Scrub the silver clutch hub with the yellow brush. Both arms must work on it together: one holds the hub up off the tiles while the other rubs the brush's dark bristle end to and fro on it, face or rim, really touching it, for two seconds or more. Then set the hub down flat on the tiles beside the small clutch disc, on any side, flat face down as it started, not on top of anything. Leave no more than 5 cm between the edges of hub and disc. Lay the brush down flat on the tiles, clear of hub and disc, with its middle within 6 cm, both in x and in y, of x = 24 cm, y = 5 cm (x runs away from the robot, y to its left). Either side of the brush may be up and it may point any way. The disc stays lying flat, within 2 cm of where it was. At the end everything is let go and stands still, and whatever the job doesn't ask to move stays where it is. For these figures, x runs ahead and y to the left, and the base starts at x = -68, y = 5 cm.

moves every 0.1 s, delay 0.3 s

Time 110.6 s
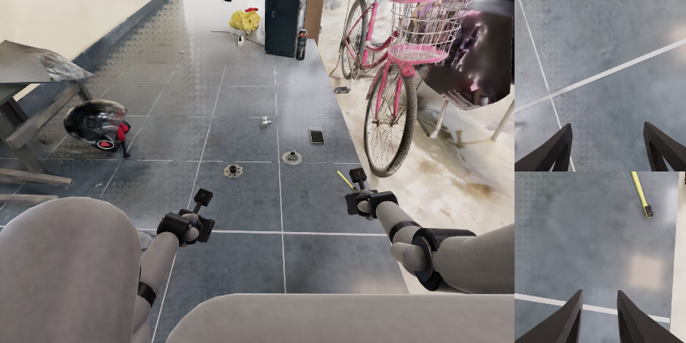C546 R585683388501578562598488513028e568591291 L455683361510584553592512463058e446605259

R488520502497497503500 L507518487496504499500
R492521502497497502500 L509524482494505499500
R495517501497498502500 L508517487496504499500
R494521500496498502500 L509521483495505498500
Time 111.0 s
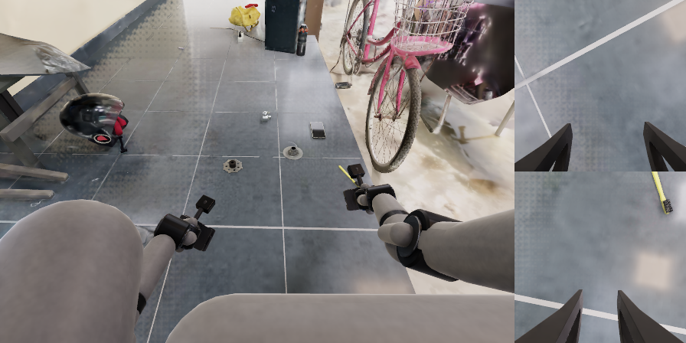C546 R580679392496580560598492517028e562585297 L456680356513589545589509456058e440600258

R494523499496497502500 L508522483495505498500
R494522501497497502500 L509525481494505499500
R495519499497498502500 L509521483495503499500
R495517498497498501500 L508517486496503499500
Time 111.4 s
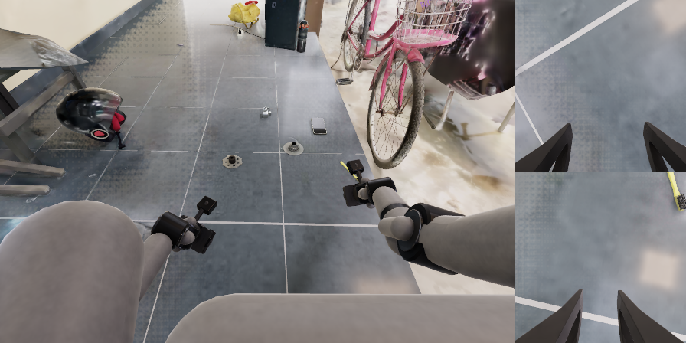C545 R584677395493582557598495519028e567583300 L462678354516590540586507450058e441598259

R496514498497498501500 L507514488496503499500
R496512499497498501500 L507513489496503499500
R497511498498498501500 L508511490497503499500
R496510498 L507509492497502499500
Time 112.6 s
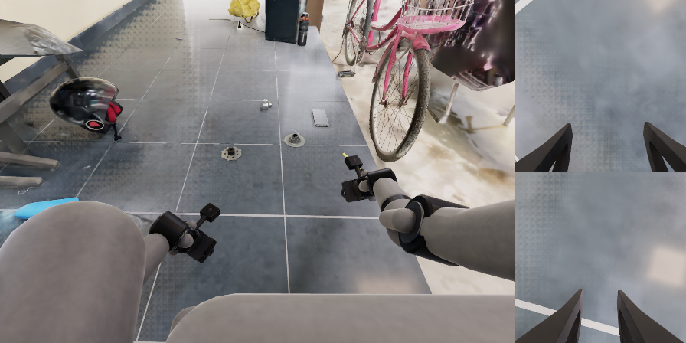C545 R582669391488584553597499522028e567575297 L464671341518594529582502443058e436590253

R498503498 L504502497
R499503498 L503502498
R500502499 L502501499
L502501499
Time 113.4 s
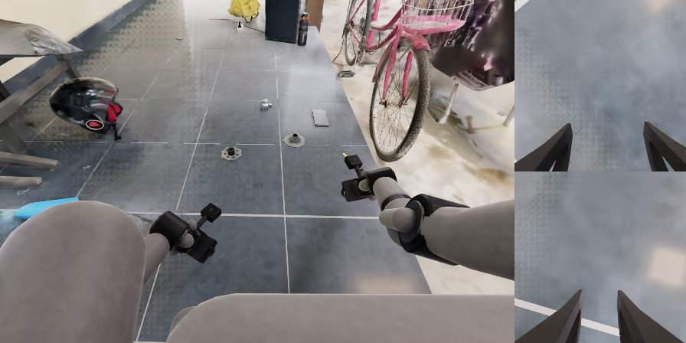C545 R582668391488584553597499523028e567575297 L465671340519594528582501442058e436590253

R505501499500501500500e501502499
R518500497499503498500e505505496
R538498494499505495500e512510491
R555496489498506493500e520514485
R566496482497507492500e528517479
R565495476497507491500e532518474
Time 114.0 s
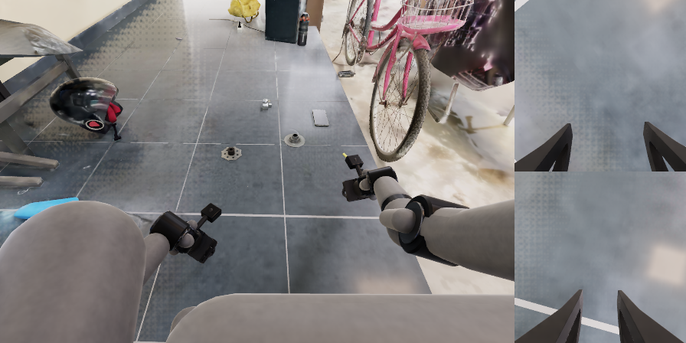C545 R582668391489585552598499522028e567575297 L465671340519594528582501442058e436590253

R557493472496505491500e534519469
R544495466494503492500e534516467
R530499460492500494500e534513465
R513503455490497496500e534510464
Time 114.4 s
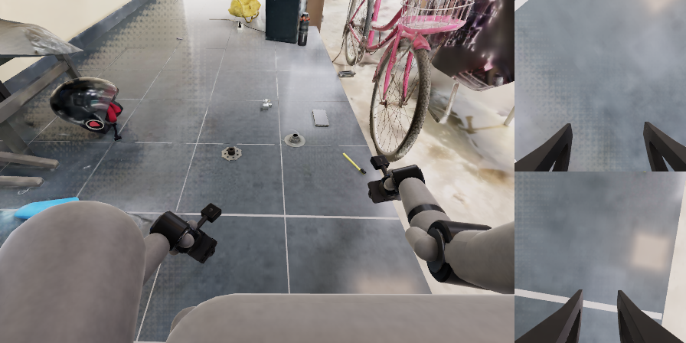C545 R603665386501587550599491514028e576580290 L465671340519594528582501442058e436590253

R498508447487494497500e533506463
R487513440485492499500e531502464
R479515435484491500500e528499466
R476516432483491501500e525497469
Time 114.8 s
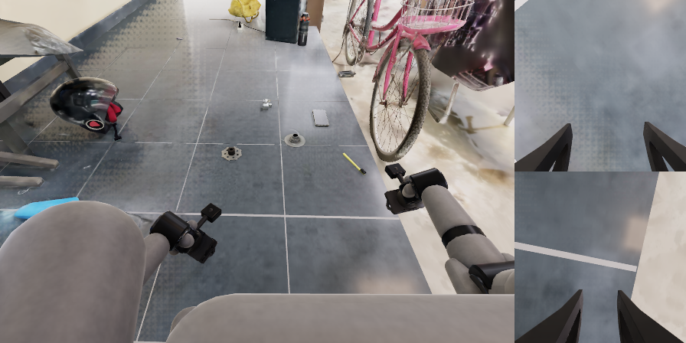C545 R612663369507592539597486517028e590586276 L465671340519594528582501442058e436590253

R475514433484492501500e521495473
R479511440486493501500e517495478
R485507453489494501500e513495484
R493504471493496500500e508497491
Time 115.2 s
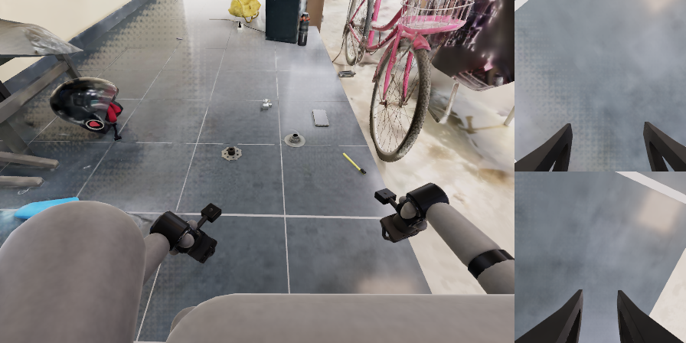C545 R601668345501598518595494532028e600585263 L465671340519594528582501442058e436590253

R498501488497498500500e504499496
R500501497
hold
hold
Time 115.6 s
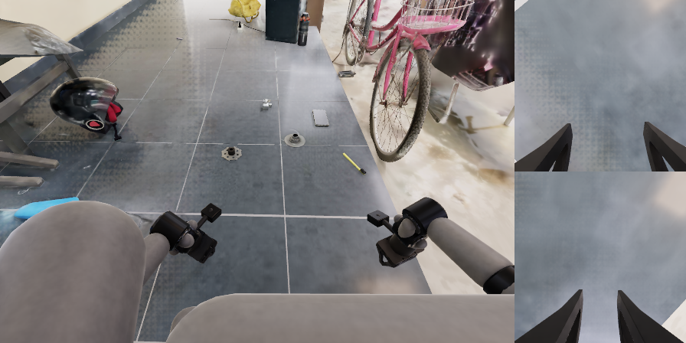C545 R595671329499600504592500539028e604584258 L465671340519594528582501442058e436590253

hold
B505499501
B510499501
B515499500
B518498500
B519498500
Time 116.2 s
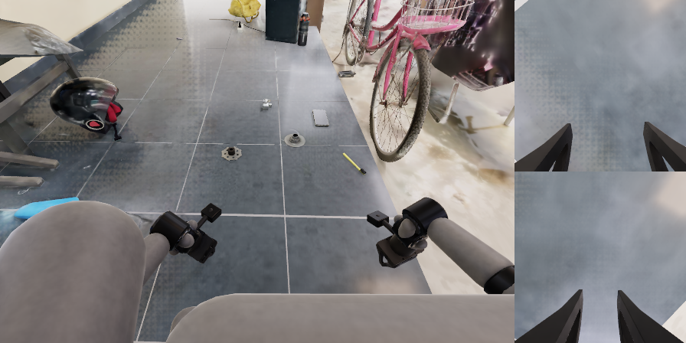C545 R595671329498600504592500539028e605584258 L465671341519594528582501442058e436590254

B519498500
B519498500
B520498500
B520498500
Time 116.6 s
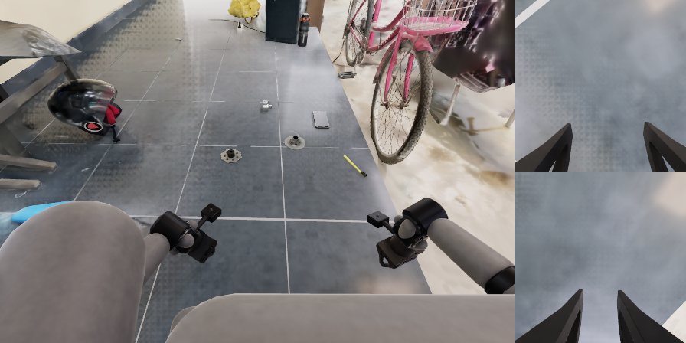C546 R591676328498600504592500538028e600589257 L460676342519594528581501442058e431595255

B520498500
B520498500
B519498500
B519498500
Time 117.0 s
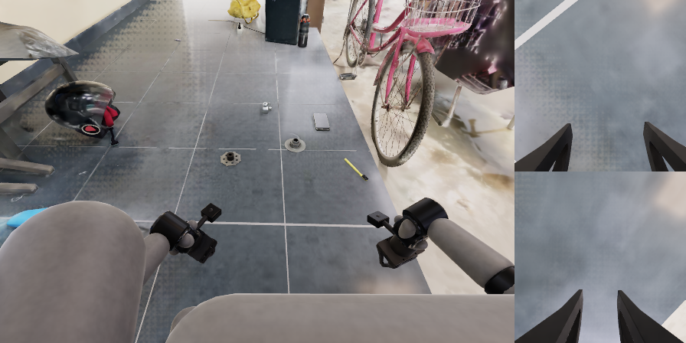C546 R590673333498600504592500539028e600585263 L460672345519594528582501443058e432591258

B519498500
B519498500
B519498500
B519498500
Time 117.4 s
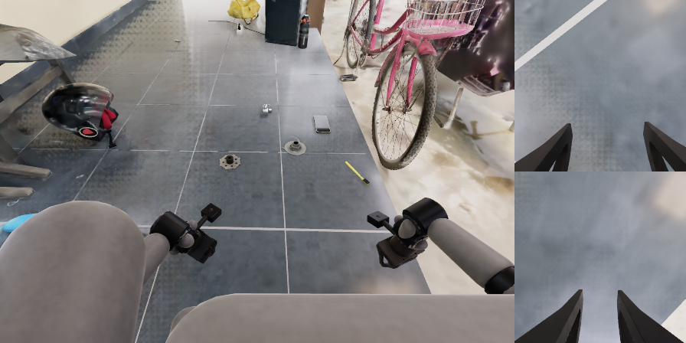C546 R592677332498600504592500540028e602589261 L461677343519594529582501443058e434595255

B520498500
B520498500
B520498500
B520498500
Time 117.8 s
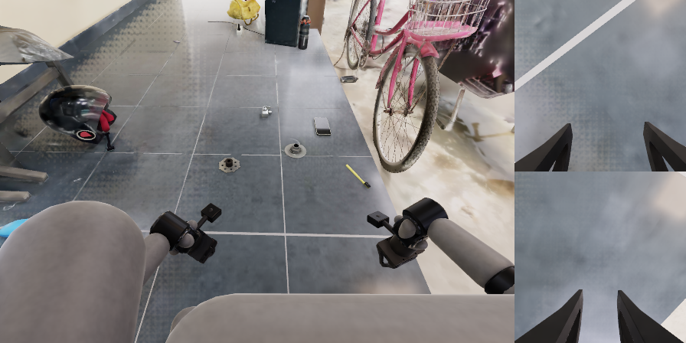C546 R589678329498600504592500538028e598591258 L459678342519594528581501442058e430597255

B519498500
B519497500
B519497500
B519497500
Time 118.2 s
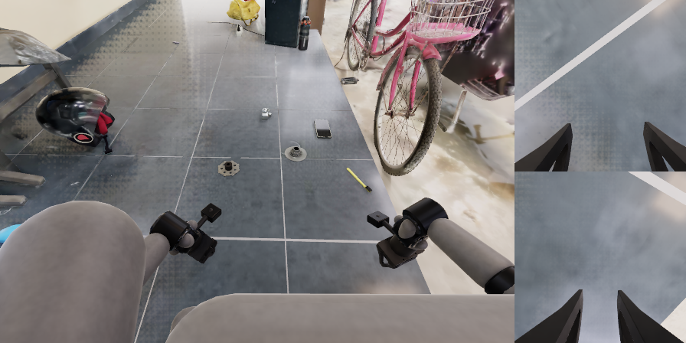C545 R591678330498600504592500538028e600591260 L461678343519594528581501442058e432597256

B519498500
B520498500
B520498500
B520498500
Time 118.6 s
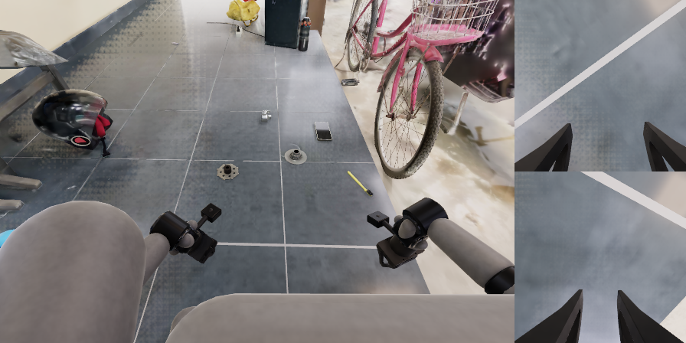C546 R594676330498600504592500539028e603589260 L463676342519594528582501443058e435595255

B520498500
B519498500
B519498500
B519498500
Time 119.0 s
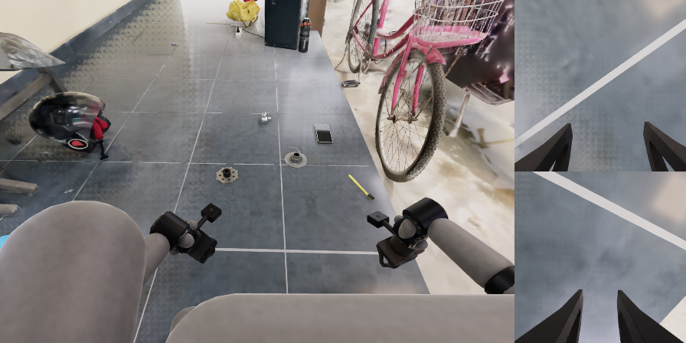C545 R588677330498600504592500539028e598590259 L458677342519594528582501442058e429596255

B519498500
B519498500
B520498500
B520498500
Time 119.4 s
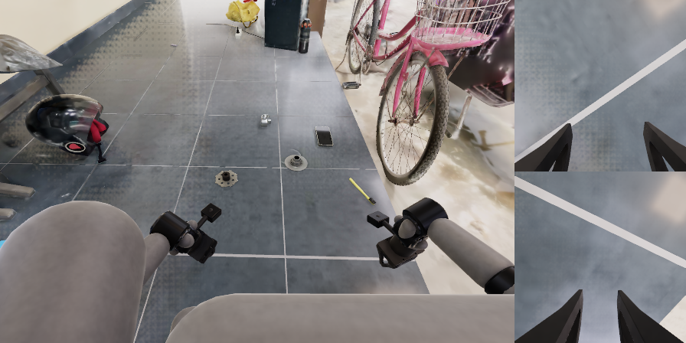C546 R591674330498600504592500539028e601587259 L461674342519594528582501443058e433593255

B520498500
B519498500
B519498500
B519498500
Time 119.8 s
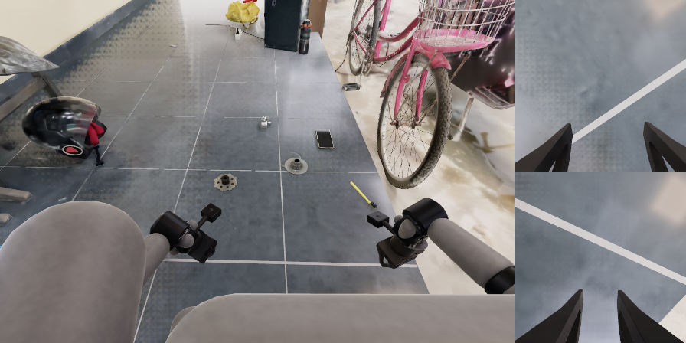C546 R592676331498600504592500540028e602589261 L461676342519594529582501443058e434595255

B519498500
B519498500
B519498500
B519498500
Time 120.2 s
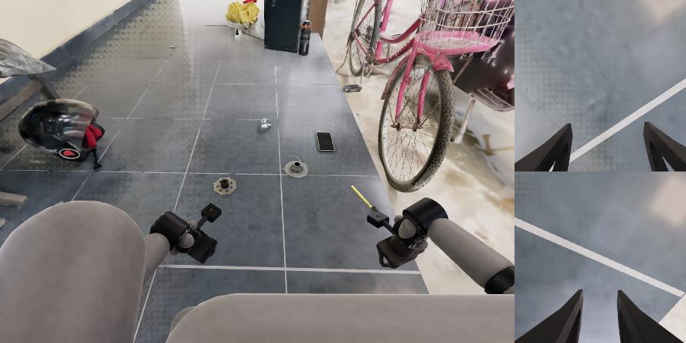C546 R591676332498600504592500540028e602589261 L461676343519594529582501443058e433595256

B520497500
B520497500
B520497500
B520498500
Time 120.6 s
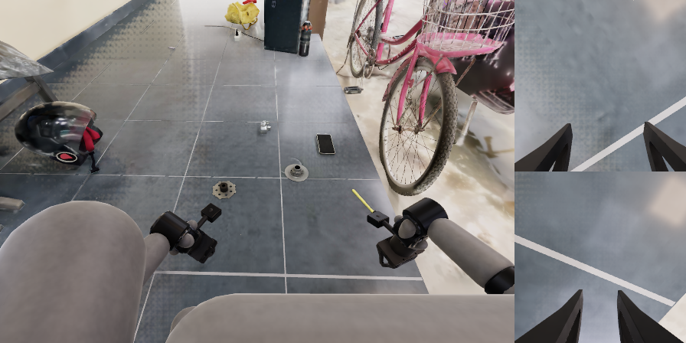C546 R593676332498600504592500540028e603589261 L462676343519594529582501443058e435595255

B519498500
B519498500
B519498500
B519498500
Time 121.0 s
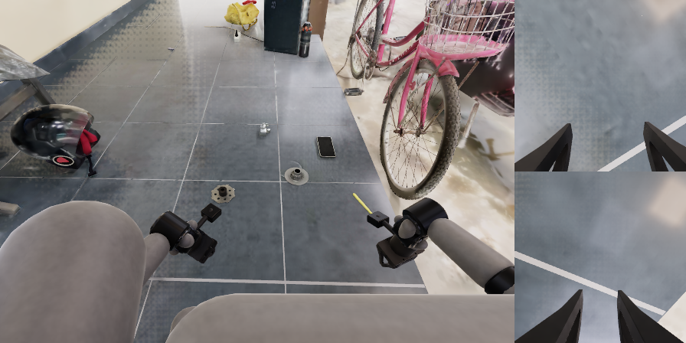C545 R591676334498600504592500540028e601588263 L461676345519594529582501443058e433594257

B520498500
B520498500
B520498500
B520498500
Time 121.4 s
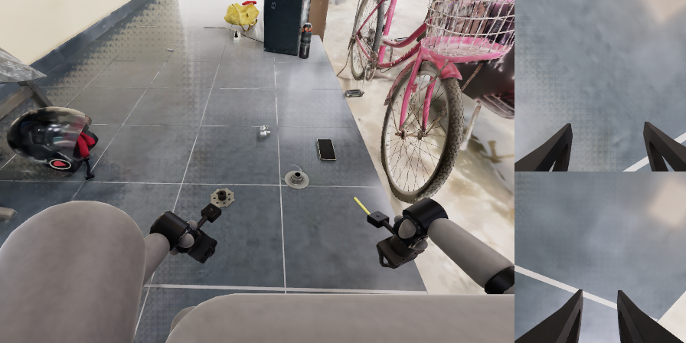C546 R591676329498600504592500539028e601589258 L461676340519594528582501443058e432595253

B519498500
B519498500
B519498500
B519498500
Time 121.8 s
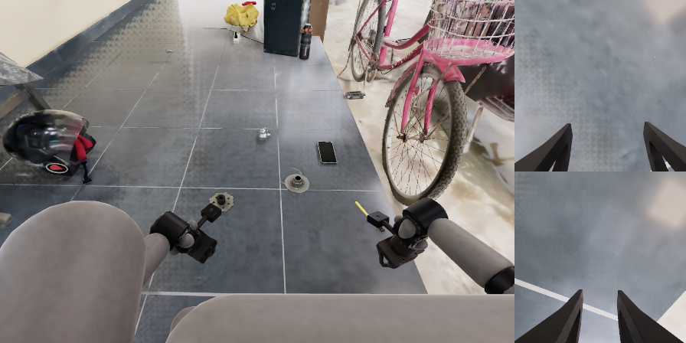C546 R592677333498600504592500539028e601590262 L461677344519594528582501443058e433596257

B519498500
B520498500
B520498500
B520498500
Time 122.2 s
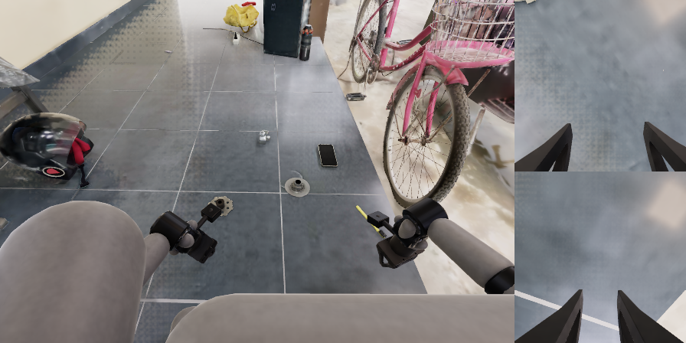C546 R593675330498600504592500539028e602587259 L462675342519594528582501443058e434593255

B520498500
B519498500
B519498500
B519497500
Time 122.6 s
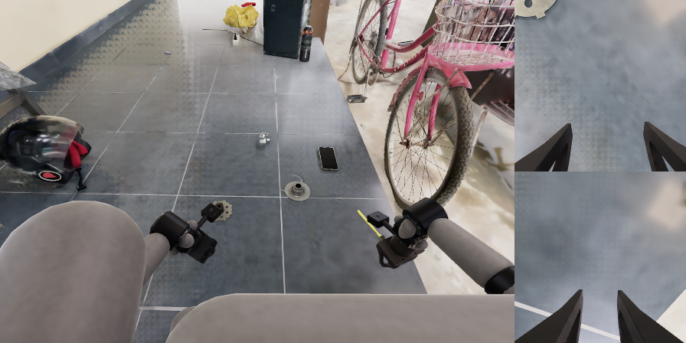C546 R594675332498600504592500540028e604588261 L464675343519594529582501443058e436594256

B519497500
B519497500
B519498500
B519498500
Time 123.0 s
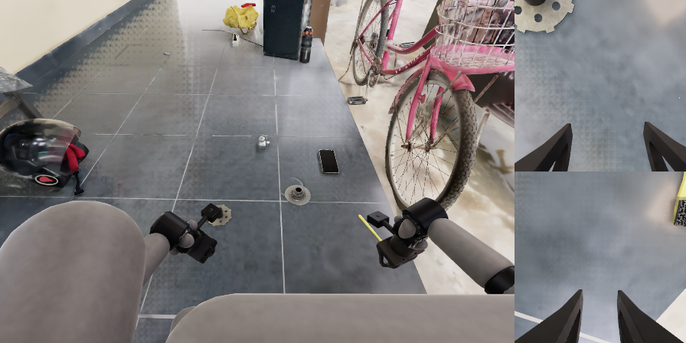C546 R591679330498600504592500539028e600591259 L461679342519594528582501442058e432597255

B520498500
B520498500
B520498500
B520498500
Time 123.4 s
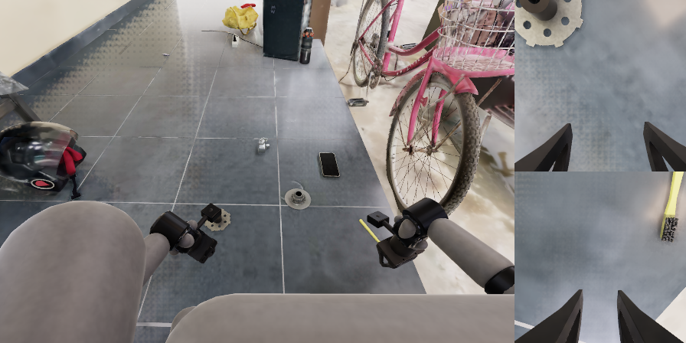C546 R592677327498600504592500539028e601590256 L462677340519594528581501442058e433596253

B519498500
B519498500
B519498500
B519498500
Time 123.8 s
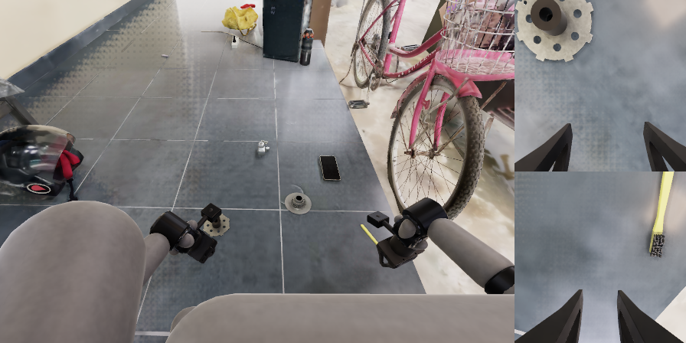C545 R593675331498600504592500539028e603588260 L463675343519594528582501443058e435594256

B520498500
B520498500
B520498500
B519498500
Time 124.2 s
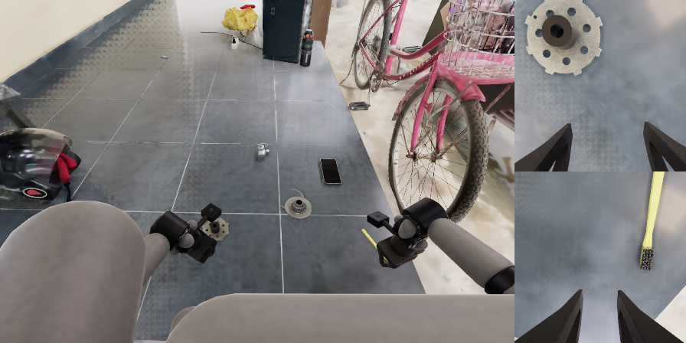C546 R591678326498600504592500539028e601591255 L461678338519594528582501442058e433597251

B519498500
B519498500
B519498500
B520498500
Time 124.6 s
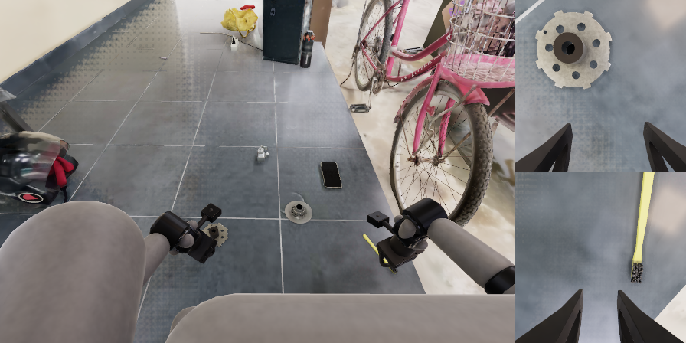C546 R590677332498600504592500539028e600589261 L460677344519594528582501443058e431596257

B520498500
B520498500
B519498500
B519497500
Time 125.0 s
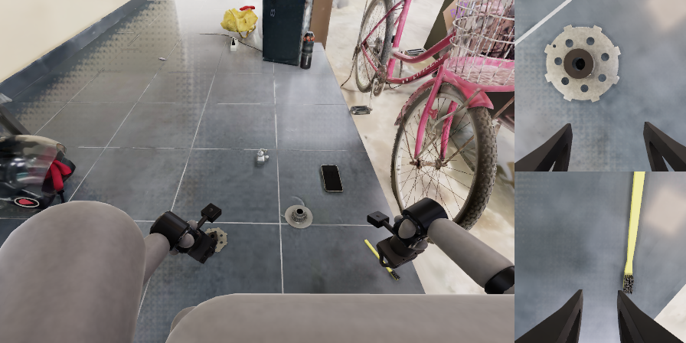C546 R594676329498600504591500540028e604589259 L463676339518594529583501444058e436595252

B519497500
B519497500
B520498500
B520498500
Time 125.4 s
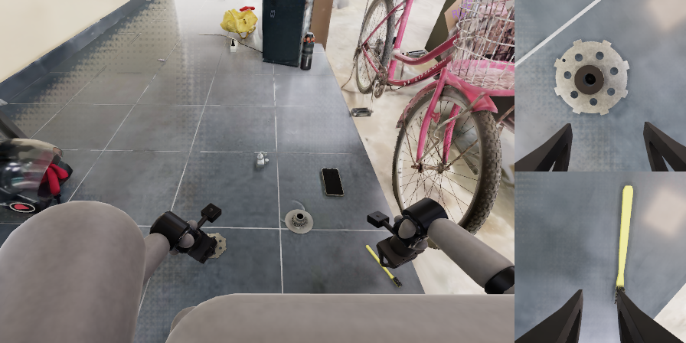C545 R588677330498600504592500540028e598590260 L458677341519594529582501443058e430596254

B520498500
B519498500
B514498500
B509499500
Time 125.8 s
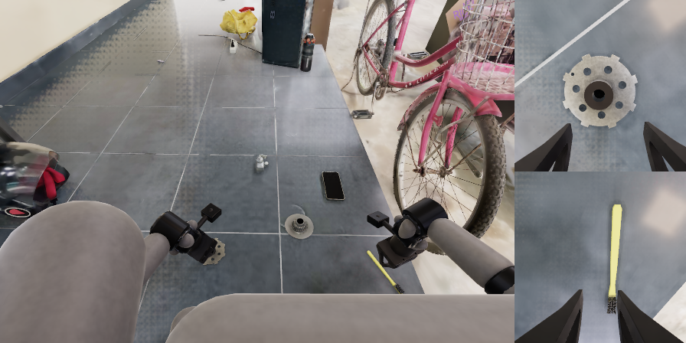C546 R592676329498600504592500538028e600589258 L461676343519594528581501442058e432595256

hold
hold
hold
hold
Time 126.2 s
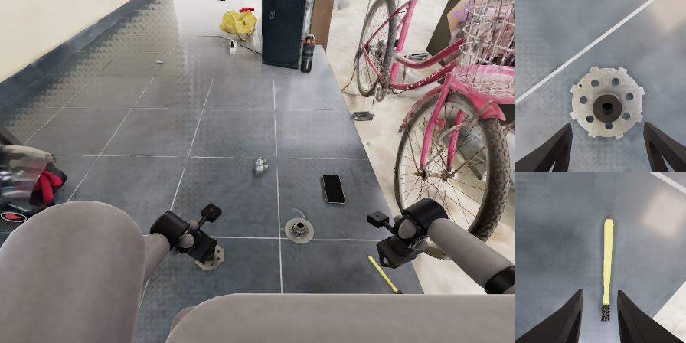C545 R596680333498600504592500540028e607593262 L466680343519594529582501443058e438599256

R501503500 L500504501
R501506501 L501506502
R501508501 L500507501
R501510499499501500500 L503506503
R499509501 L501506505
R497507502 L502506504
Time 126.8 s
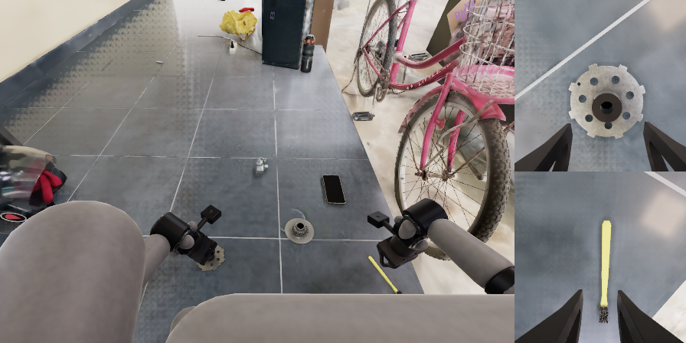C546 R593676328499600504592499539028e601588257 L461677340519594527582500442058e433595254

R498508502499500500500 L502505504
R499508502e498499508 L502506504
R499507502 L501506504
R500507503 L501506503
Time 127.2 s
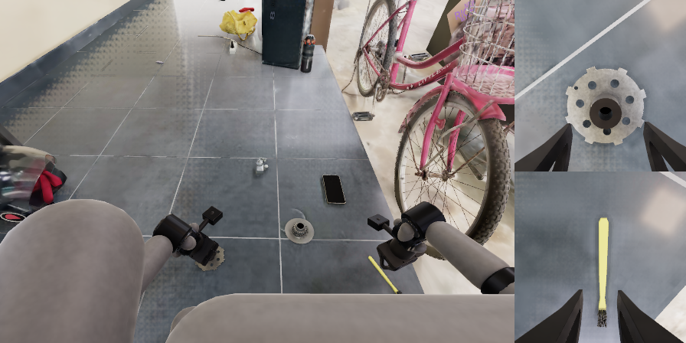C546 R593679328500600503592499538028e600589258 L462679341519594527582500442058e434595255

R501508502 L502506504
R498508501499501500500 L502506504
R498508501 L502506503501501499495
R499508502 L501506503501501499495
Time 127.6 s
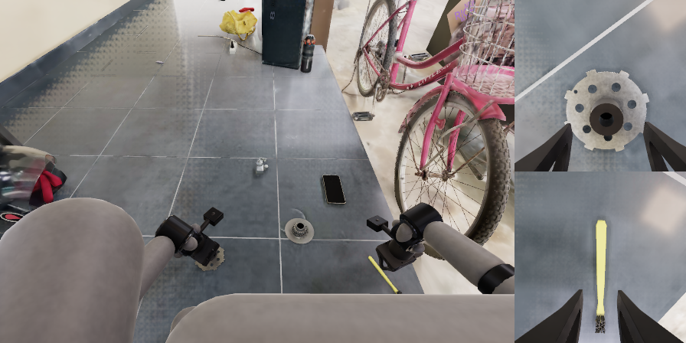C546 R594682328500600502593499538028e599588260 L462681341519594527582500442058e435596256

R499508501 L501506502500500500493
R498508501 L501506502
R498509501 L502507503
R498508501 L500506502
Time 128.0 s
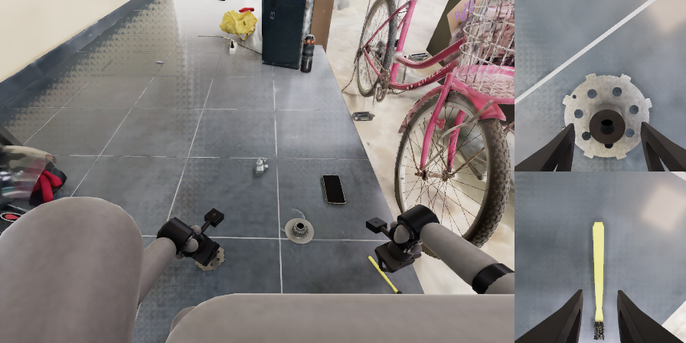C546 R594684328501600501593499537028e598589261 L463683342520594528582500442053e436596257

R498508501499500501500 L501506502
R497509502 L501507502
R497507502 L501507501
R497507502 L501506501
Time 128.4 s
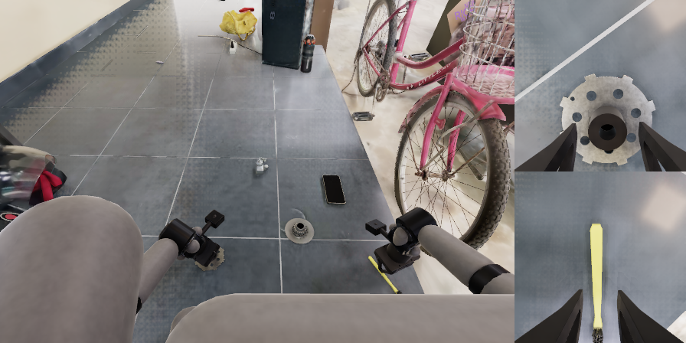C546 R595687328501600501593499537028e597590262 L463686342519594527582500443050e437597257

R497509501 L501506502
R497508500 L501506501
R496506500 L501504501
R497505501 L501502502
